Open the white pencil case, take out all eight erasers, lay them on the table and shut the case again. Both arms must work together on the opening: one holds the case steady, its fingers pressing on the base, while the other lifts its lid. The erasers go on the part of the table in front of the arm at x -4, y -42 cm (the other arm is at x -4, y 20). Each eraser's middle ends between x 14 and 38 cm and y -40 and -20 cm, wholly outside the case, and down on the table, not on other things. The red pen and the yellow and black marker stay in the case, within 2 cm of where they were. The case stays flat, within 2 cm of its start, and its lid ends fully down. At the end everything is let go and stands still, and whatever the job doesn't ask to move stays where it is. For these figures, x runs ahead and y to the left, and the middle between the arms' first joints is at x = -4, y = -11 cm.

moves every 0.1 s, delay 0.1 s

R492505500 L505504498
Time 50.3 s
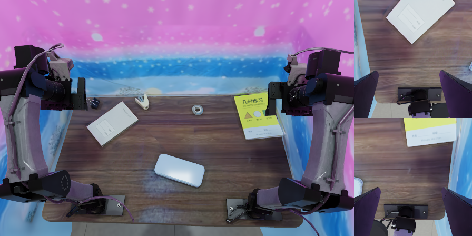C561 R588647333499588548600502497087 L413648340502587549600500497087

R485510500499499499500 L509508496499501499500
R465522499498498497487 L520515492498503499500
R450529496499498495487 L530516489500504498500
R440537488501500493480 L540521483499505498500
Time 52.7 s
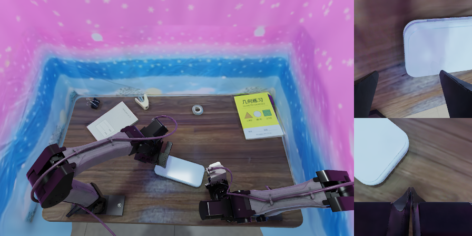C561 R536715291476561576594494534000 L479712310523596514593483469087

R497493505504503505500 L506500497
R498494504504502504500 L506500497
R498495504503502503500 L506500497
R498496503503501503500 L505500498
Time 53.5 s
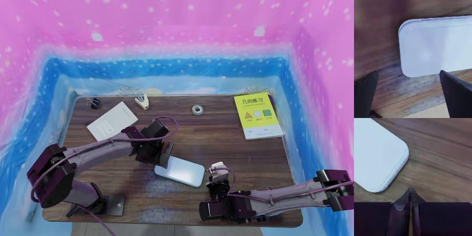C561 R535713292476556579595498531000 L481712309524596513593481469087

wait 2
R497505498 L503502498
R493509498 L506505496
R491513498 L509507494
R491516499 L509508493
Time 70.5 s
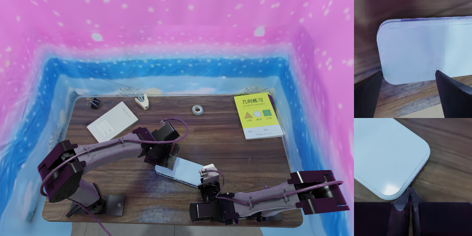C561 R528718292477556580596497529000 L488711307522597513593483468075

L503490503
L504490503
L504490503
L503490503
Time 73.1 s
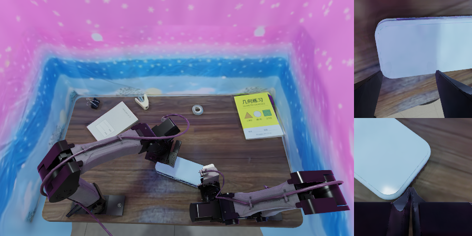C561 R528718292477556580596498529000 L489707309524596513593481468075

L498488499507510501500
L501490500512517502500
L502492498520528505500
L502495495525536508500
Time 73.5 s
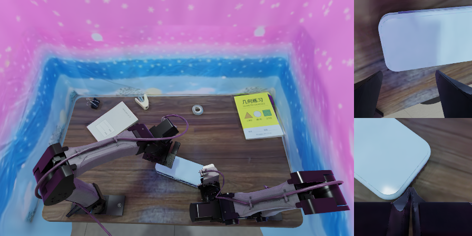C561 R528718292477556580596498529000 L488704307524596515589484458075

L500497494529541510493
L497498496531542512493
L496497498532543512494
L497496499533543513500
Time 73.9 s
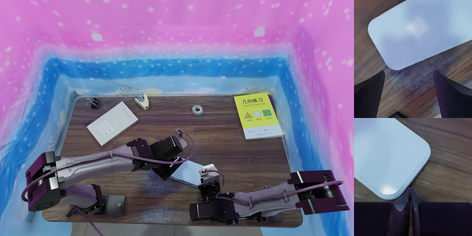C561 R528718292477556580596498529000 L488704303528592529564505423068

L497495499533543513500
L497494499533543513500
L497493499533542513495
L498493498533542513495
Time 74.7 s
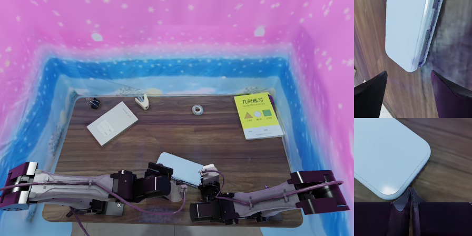C561 R528718292477556580596498529000 L486703298549574546484559421062

L502524507510509506500
L501525506506505506500
L500517505504502505500
L500509503502501503500
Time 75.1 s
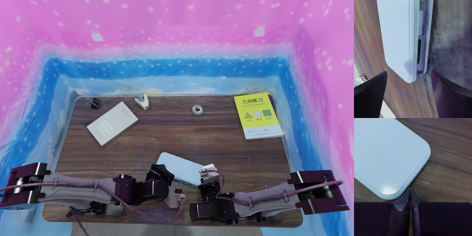C561 R528718292477556580596498529000 L486710299552572547473565429062

L501503502
L502502502
L501502502
L502502502
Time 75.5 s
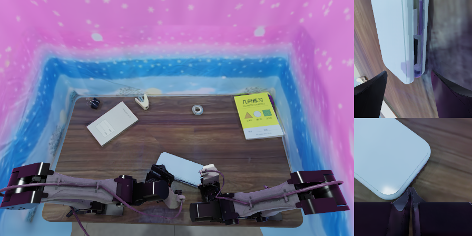C561 R528718292477556580596498529000 L486711299551572547472566430062

L501502502
L500502502
hold
hold
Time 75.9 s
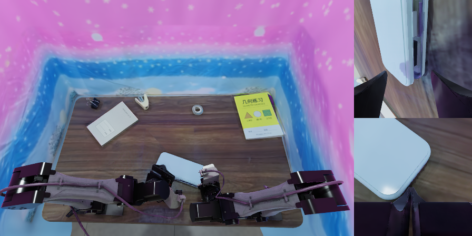C561 R528718292477556580596498529000 L487712299551572547471566430062

hold
hold
hold
L501500504
L503500508
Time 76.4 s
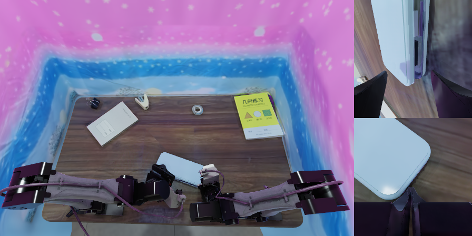C561 R528718292477556580596498529000 L487712300551572548472566430062

L504500511
L506500511
L508499510
R499500500 L510498510499503500500
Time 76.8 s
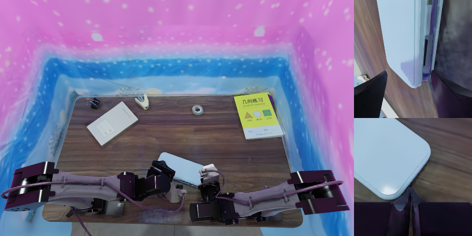C561 R528718292477556580596498529000 L486712305549572550473567430062

L511493506499503499500
L511489503499503499500
R498500500 L513484500498503497500
L513482500498503497500
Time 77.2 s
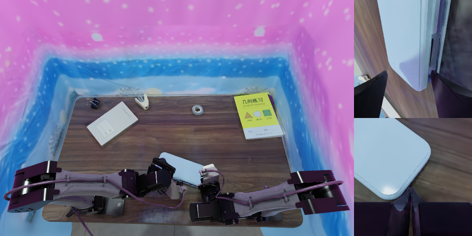C561 R528718292477556580596498529000 L486713307547573550471566431062

R498500500 L513481500499503496500
R498499500 L513480500499502495500
R498499500 L512481500499502495500
R498499500 L512482500499502495500
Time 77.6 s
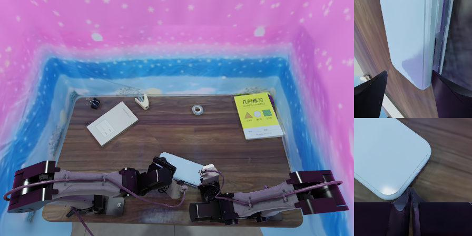C561 R528719292478556580596497529000 L486712308546574549470565430062

R498499501 L512483499499502495500
R498499500 L512483499500502494500
L513483499500502494500
L512484499499502494500
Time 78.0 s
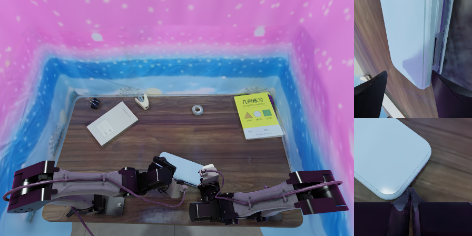C561 R528719292477556580596497529000 L486711308547574549470565430062

L511486499499501495500
R498499500 L507491499500501497500
L503497500
hold
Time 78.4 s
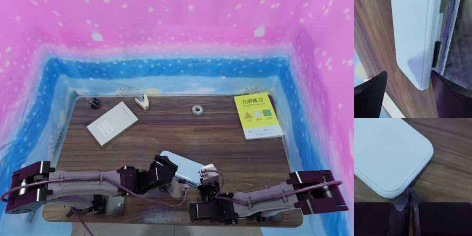C561 R528719292477556580596497529000 L489708308550572548472566430062

hold
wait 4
R501496499501499501500
R503493498503498501500
R502492498508497501500
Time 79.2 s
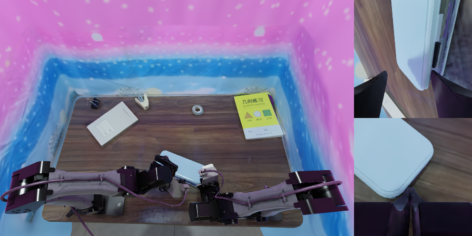C561 R528719292477556580596497529000 L489707308550572548472566431062

R500492498514495501500
R501492500518495501500
R504493502520496501500
R505493503521496502500
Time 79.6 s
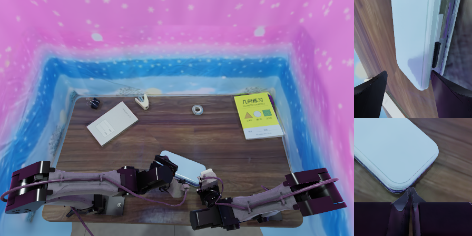C561 R526717290472548583593493535000 L489707308550572548472566431062

R506494504522496502500
R507494505520497502500
R508494505519497502500
R508495505514498503500
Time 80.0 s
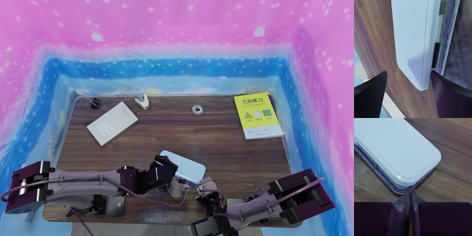C561 R525716290467533589591487538000 L489707308550572548472566431062

R509495505510499503500
R509496505507499502500
R509498505505499500500
R509500504504499499500
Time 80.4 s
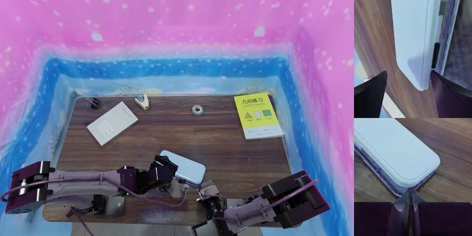C561 R525714290466526590592487538000 L489707308550572548472566431062

R510501504504499498500
R507500503503499499500
R504499502
R503499501
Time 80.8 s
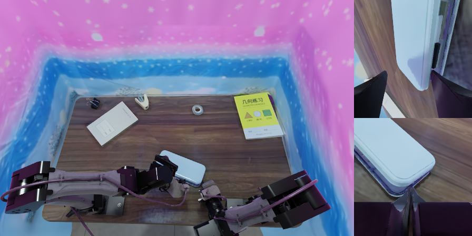C561 R527715291466523591591484538000 L489707308550572548472566431062

hold
hold
hold
hold
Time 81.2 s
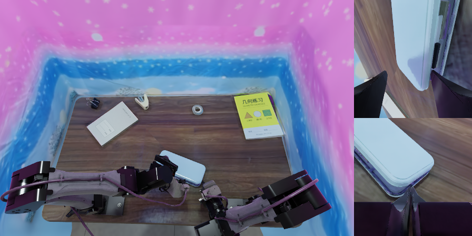C561 R527714291465523591591485539000 L489707308550572548472566431062

hold
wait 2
R497501499499500502500
R494502497498500504500
R490502496497500506500
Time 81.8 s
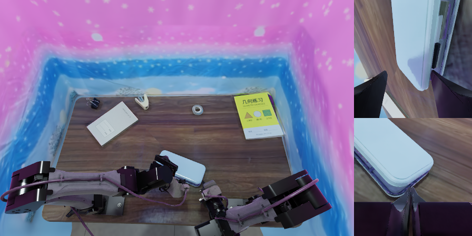C561 R527714291465523591591486538000 L489707308550572548472566431062

R488502495497500508500
R489502496497500507500
R491502497498500505500
R495505498
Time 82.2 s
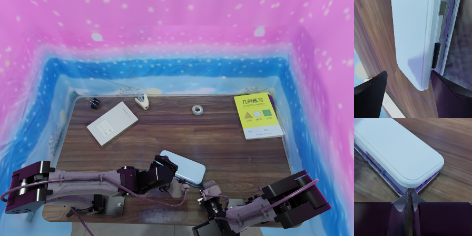C561 R523714289463523590592497539000 L489707308550572548472566431062

R499507500501500498500
R500509500501500497500
R500509500501500497500
R500509500500500497500
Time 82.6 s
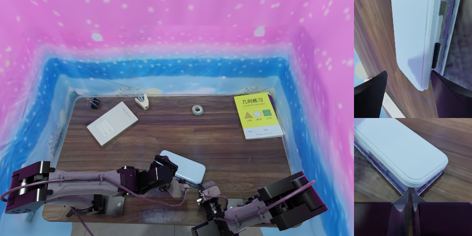C561 R522715289463521590592497539000 L489707308550572548472566431062

R500508499499500497500
R500508498498500497500
R500508498498500497500
R500508498497499497500
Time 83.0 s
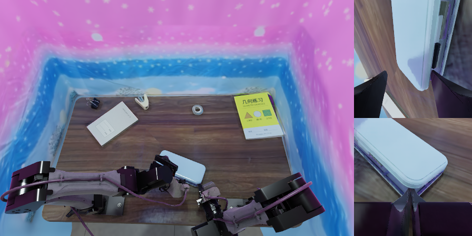C561 R522715290463519591592497538000 L489707308550572548472566431062

R499508497497499497500
R500508497497499496500
R501508498497499497500
R500507497497499498500
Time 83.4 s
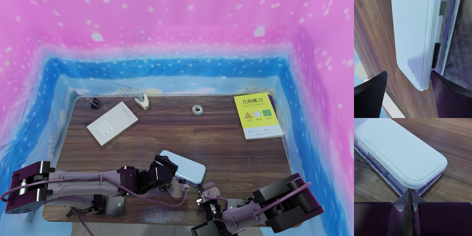C561 R522715290463518591592496538000 L489707308550572548472566431062

R500507498497499497500
R501507498497500498500
R501507498497500498500
R500507497496500498500 L501503502500501500500
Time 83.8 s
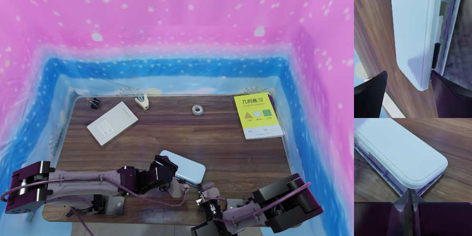C561 R522715290463518591592496538000 L489707308550572548472566431062

R500507497496500498500 L502506504500502500500
R500507497496499498500 L502509506499504501500
R499507497496499499500 L500512507498505503500
R500507497496499498500 L500502508495504505500
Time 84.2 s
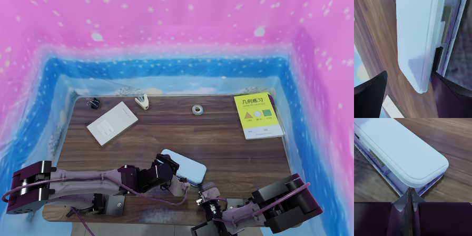C561 R522715290463518591592495538000 L491707309553570548473567431062

R501507497496500498500 L500492509492503506500
R501507498496500498500 L506482511489503505500
R500507497496500499500 L512478513488502503500
R500507497496499498500 L513483513487502504500
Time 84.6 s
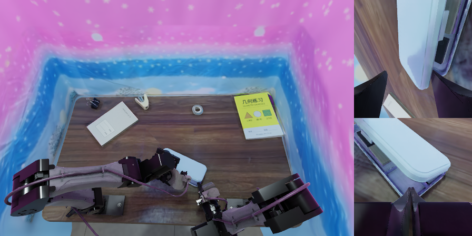C561 R522715290463518591592495538000 L490704313547578541467559426062

R500507497496499498500 L512488512487501505500
R501507497496499498500 L511493510487501506500
R501507497496500498500 L510495509487500507500
R501507497496500498500 L510497509487500507500
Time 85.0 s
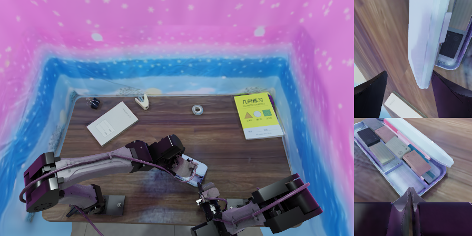C561 R522715290463518591592495538000 L493700318539586532464546419062

R500507497496500499500 L510497510488500507500
R499507497496499499500 L509498510488500507500
R499507497496499498500 L509499510488500508500
R500507497496499498500 L509500511487500508500
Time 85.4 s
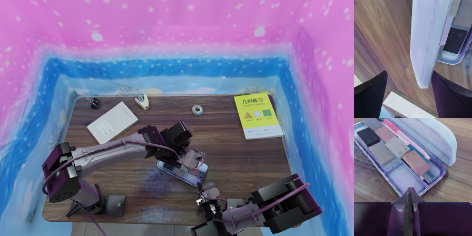C561 R522715290463518591592495538000 L495698322528593522462532413062

R501507497496499498500 L509501512488499508500
R501507497496500498500 L509503513488500508500
R501507498496500498500 L509504513488500508500
R500507497495500499500 L509505514487500507500
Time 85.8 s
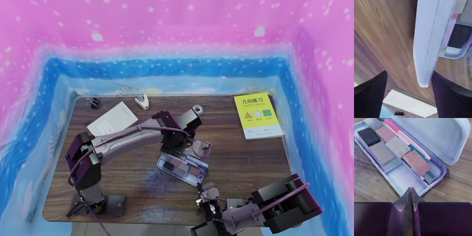C561 R522715290463518591592495538000 L497697327516598511461517410062

R500507497496499499500 L509507515486500506500
R500507497496499499500 L509509515485501505500
R501507497496499498500 L509511515484501504500
R501507497496500498500 L508511512485501503500
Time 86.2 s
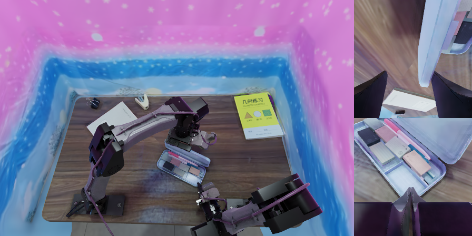C561 R522715290463518591592495538000 L500698332507600499461502408062

R501507497496500498500 L508511510486501502500
R500507497495499499500 L506508504490502500500
R500507497495499499500 L504507500493502499500
R501507497496499498500 L501504496495501499500
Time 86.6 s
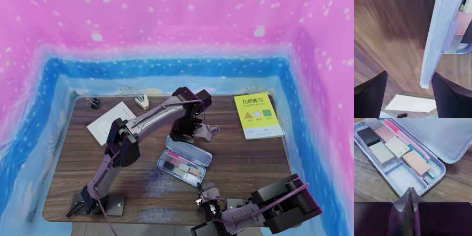C561 R522715290463518591592495538000 L502700337504599489461491408062

R501507497496500498500 L500504495495501500500
R501507497496500498500 L499505495496500500500
R500507497495499499500 L499505496496500500500
R499506497495499499500 L499505496496500501500
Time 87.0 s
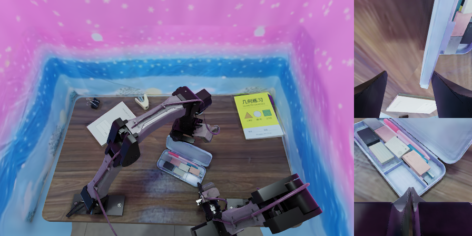C561 R522715290463518591592495538000 L502700337505599488460491409062

R501507497496499498500 L498505497497500501500
R501507497496500498500 L500504499
R501507497495500499500
R500507497495500499500
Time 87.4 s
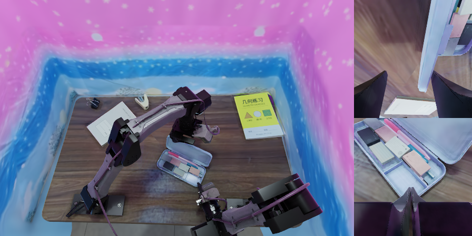C561 R522715290463518591592495538000 L502701336504599485460488409062

R500506497495499499500
R500506497496499499500
R500507497496499498500 L497501495496501500500
R501507497496500499500 L495502489492502500500
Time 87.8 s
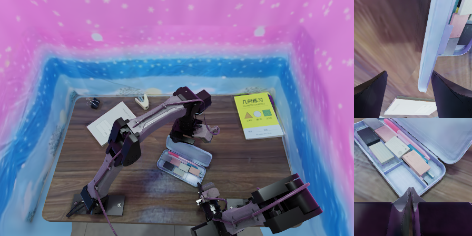C561 R522715290463518591592495538000 L502701336505599484460487409062

R501507497496500499500 L493504482486503499500
R500506497495500499500 L493507476482504499500
R499506497496499499500 L493516475482504499500
R499506497496499498500 L494524475484504500500
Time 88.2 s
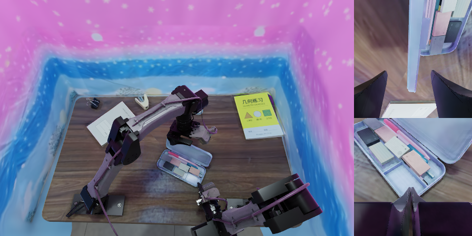C561 R522715290463518591592495538000 L499701331504596472458476412062

R500507497496499498500 L492526476487502501500
R501507497496500498500 L492524479491501501500
R501507497496500498500 L492515482494498501500
R500506497495500499500 L491504484497496500500
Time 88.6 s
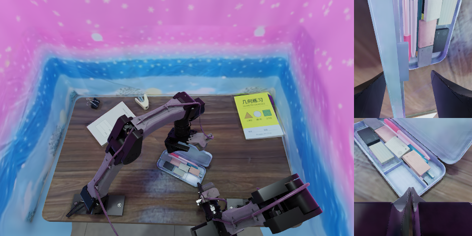C561 R522715290463518591592495538000 L496710325501591459458463417062

R499506497495499499500 L492495487500494498500
R499507497495499499500 L492488489501492498500
R500507497496499498500 L493484490502491498500
R502507498496500498500 L493486490501491498500
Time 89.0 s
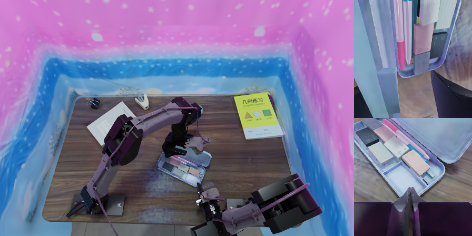C561 R522715290463518591592495538000 L494713322502590457461461417062

R502507498496500498500 L493488490501491499500
R501506498496500499500 L493489490500491499500
R501506498496500499500 L495489491500493499500
R501506497496500499500 L497489493501494499500
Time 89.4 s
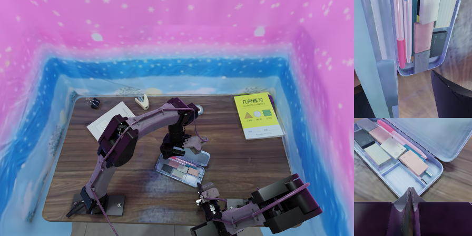C561 R522715290463518591592495538000 L492712320504590458466461414062

R501506498496500499500 L498489495501496499500
R500506497495500499500 L499489495501497498500
R500506497496500499500 L499489496501497498500
R500506497496500499500 L499489496501497498500
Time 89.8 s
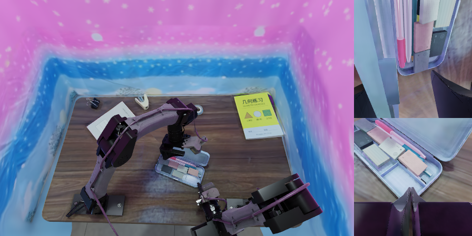C561 R522715290463518591592495538000 L491712319505590458468461414062

R500506497496500499500 L500491497
R499506497496499499500 L500494498
R499506497496499499500 L500498498
R500506497496499499500
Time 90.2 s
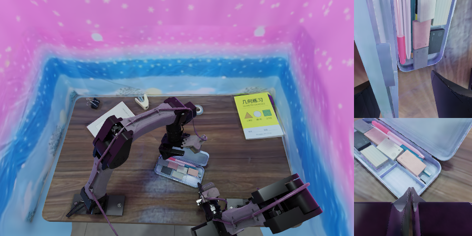C561 R522715290463518591592495538000 L491709319507591459469463412062

R501506498496500499500
R501506498496500499500
R500506498496500499500 L503495503501500498500
R500506498496500499500 L507489507502501496500
R500504498496500500500 L509471511506500490500
R500501498495500501500 L511452516510499484500
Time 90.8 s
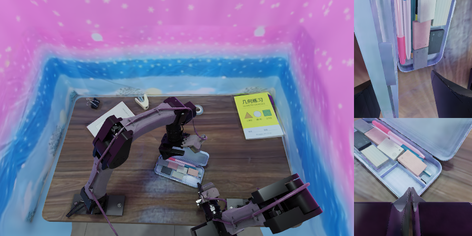C561 R522715290463518591592494538000 L492709319509591459469463412062

R500497498495500502500 L511443517513496482500
R500494498495500503500 L510443515513495482500
R497490494495498504500 L509466498510485489500
R493488489495496505500 L508488484508474495500
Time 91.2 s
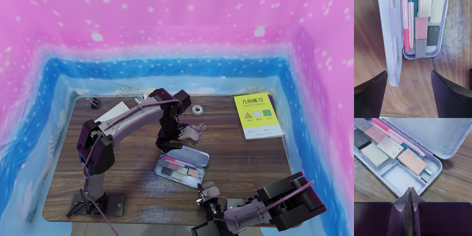C561 R523715289463523590592496539000 L494693322527591470469479407062

R489486481496492505500 L502504466503461501492
R486485475496489504500 L501512453501454505492
R484484472496488504500 L500515454501449506493
R482480471497489504500 L498516461501445506500
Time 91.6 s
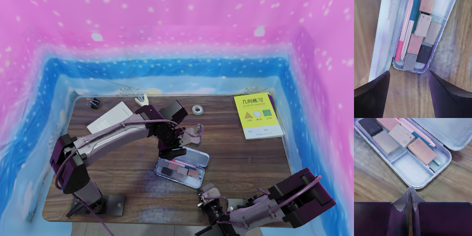C561 R522716282454531583587498549000 L497693311541590489500487401054

R483480477499491504500 L499519476502447506500
R484481482499494506500 L501522489503450506500
R487482491501497506500 L503524499504454505500
R488481495503499507500 L503524503506458504500
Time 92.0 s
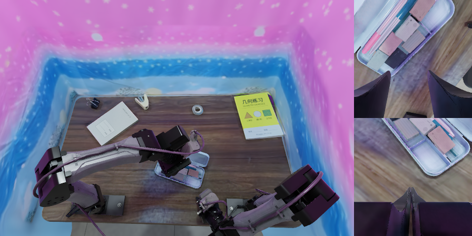C561 R520715275447537576582499557000 L498698300539592507545488411052

R489480498504500507500 L504523505507460504500
R489480499504500508500 L505524505507462504500
R488480500503501508500 L506527506507463504500
R489480500503501508500 L504531506507463505500
